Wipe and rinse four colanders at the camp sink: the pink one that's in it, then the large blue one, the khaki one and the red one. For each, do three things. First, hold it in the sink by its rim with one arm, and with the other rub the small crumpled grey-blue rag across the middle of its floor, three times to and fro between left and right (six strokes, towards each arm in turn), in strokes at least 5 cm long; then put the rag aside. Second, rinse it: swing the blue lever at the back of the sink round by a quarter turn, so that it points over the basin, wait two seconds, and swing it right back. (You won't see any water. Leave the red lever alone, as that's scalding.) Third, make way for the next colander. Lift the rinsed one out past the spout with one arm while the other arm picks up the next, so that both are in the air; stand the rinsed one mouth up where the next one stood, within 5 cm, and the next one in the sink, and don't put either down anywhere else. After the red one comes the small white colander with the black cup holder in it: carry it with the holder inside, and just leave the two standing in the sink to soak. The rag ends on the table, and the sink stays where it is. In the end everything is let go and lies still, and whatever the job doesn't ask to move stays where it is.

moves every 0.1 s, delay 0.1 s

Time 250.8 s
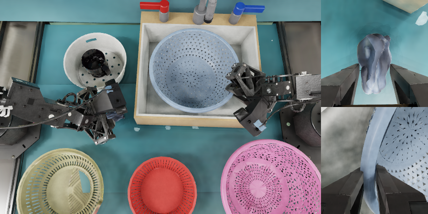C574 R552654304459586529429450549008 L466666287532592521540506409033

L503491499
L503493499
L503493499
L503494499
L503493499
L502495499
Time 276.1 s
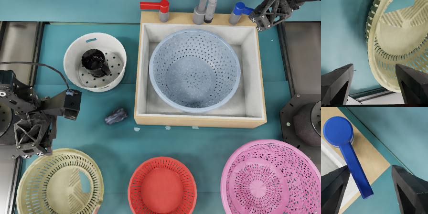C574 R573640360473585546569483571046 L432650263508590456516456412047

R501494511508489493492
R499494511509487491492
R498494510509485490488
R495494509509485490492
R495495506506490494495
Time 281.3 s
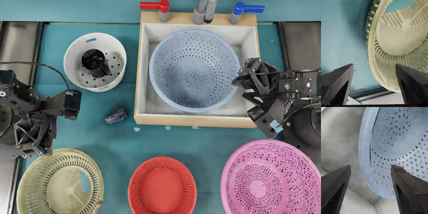C574 R555643300460587528430451552044 L432650263508590456516456412047

hold
hold
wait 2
R495509503 L501510495
R491518506 L501519490
R489523509 L500526487
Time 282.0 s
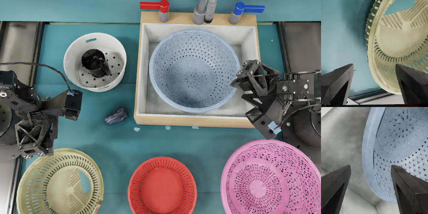C574 R554646300460587527429452551044 L433652262509590457516456412047

R489523511 L498527487
R493514508 L498518492
R496510507 L497514494
R496510506 L496514494
R497507506501501501460 L496511495500501501460
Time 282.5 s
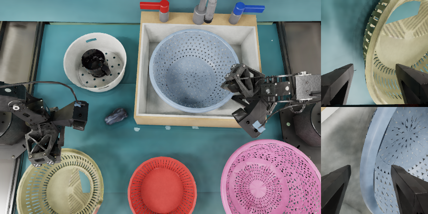C574 R551653302460587527429452551044 L434660258509590456517455412047

R499503505501501501460 L495507497500501501460
R500500504500501501470 L495504499500501501468
R500499503500501500490 L495504499500501501487
R501500503500501500494 L495504500500501501488
R501500503500501500494 L494504500500501502489
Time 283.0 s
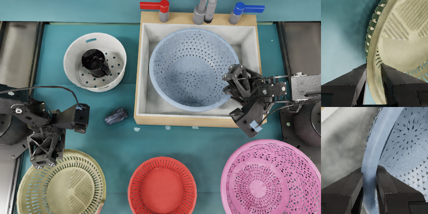C574 R550654303460587528429451551007 L434660257509589456516455412012

R501499503500501500494 L495503500500500502489
R501500503 L496503500
L497502500
R500494501 L497496500
R499488500 L497491500
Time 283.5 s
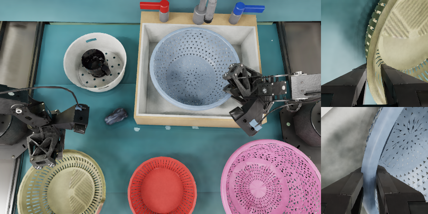C574 R551654303460587528430451551007 L434661257509589456516455412012

R499480500 L499483501
R496473500 L502476500
R494478500500500503494 L506479500500500497490
R493486500500499503494 L508486500500500496490
R494491500 L508491500500500496490
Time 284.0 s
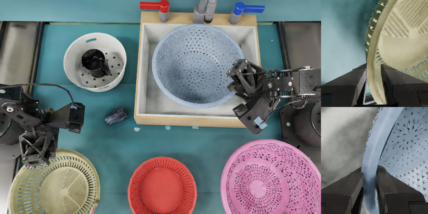C574 R552650303462588528429453553006 L431657257505590456517456412012

R494491500501499503494 L508492500500500497490
R494491500501499503494 L508492500499499497490
R494492500501499503494 L508493499499499497490
R495494500 L506495500
R496496499 L505496500
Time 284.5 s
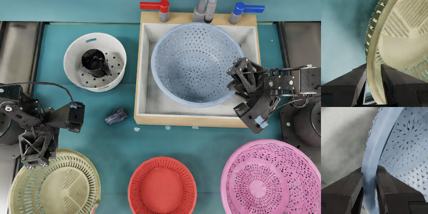C574 R551648303461588528430452552006 L432655257506590456516456412012

R498497500 L502498500
R499499499
hold
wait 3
R493488493500497500494 L500496509500495499490
R487476486500493499494 L499493519499490498490
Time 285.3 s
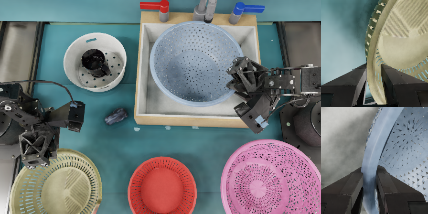C574 R550646303459587528430451551006 L433654258509589456517455412012

R489480488500494499494 L498495516500491499490
R490479486499494499494 L495496517500490500490
R489476483499493499494 L493496518499489500490
R490478483499493500494 L493498518499489501490
R490479479499492500494 L494497519499488501490
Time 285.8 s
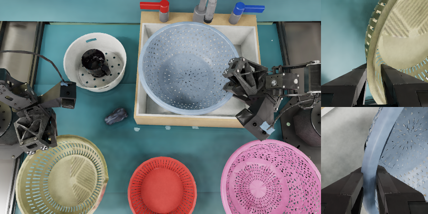C574 R545637297457587523424451544006 L434650266519588458529453416012

R490478475499491499494 L493496518499488501490
R490476469499488499494 L494495523499486501490
R492477467499487499494 L494495524499485502490
R493478466500487499494 L495493525499483502490
R494478464500487499494 L497490526500483502490
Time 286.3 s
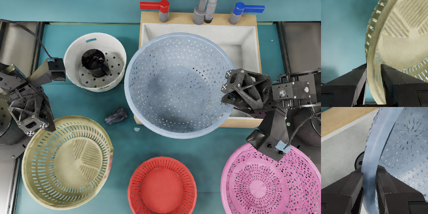C574 R540626284454588515417452529006 L433646277529588462548452426012

R495480463500486499494 L499488528500482501490
R496483463500486499494 L500487529500482501490
R495485463500486499494 L502486531500480501490
R493486462500485499494 L504485531500480501490
R490489463500485499494 L507484531500480500490
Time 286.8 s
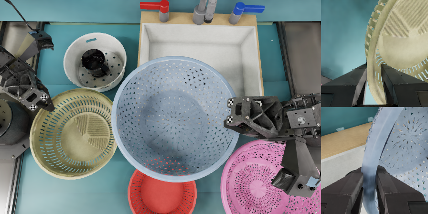C574 R538617268451587504413451509006 L433640290538588472568453444012

R487491463500485499494 L510484532501479500490
R481495465500485499494 L517484530500479501490
R477498468500486499494 L523484529500479501490
R471504474500487499494 L529486524500480500490
R468508478499489499494 L534488519501482500490
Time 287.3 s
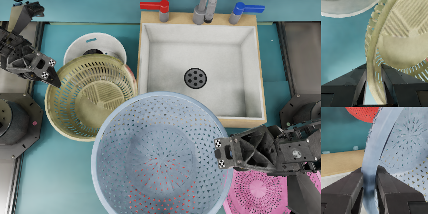C574 R530614254452588495413452490006 L440633302545588486583453469012

R465512484499490499494 L538492513501485500490
R463513489499492500494 L540495510501486500490
R462515496499494500494 L542497507501487500490
R461516499499495500494 L542498506501488501490
R461517500499495500494 L542499503502489501490
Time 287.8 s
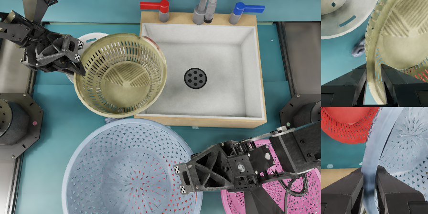C574 R513621247454588487416452474006 L458629308547588498588453495012

R462517501499495499494 L541501502502489500490
R462517503499495500494 L541502501502490500490
R463517503498496500494 L541503501502490500490
R463516504498496500494 L540505501502490501490
R463516505498496500494 L540505500502490500490
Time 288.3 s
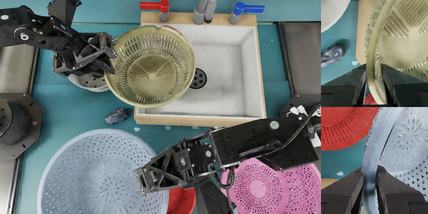C574 R498629247456588483419452466006 L474630308546589506588454511012

R464517505499496500494 L539509500503490500490
R464517505499496500494 L539511500503490500490
R464516506498496500494 L536514500503490500490
R464516506498496500494 L535516501503490500490
R465516507498496500494 L533517501503490500490
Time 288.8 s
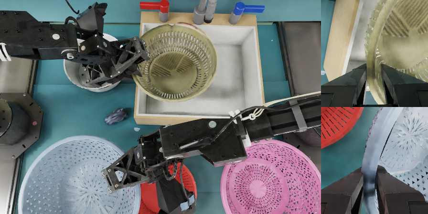C574 R480639247458588479422453458006 L491636309542589516584455531012

R466516506499496500494 L532518501502490499490
R467517506499496501494 L530520502503490499490
R468517506498496500494 L529521502503490499490
R479508506 L520513501503495500490
R483507506498499501494 L516513499503497500490
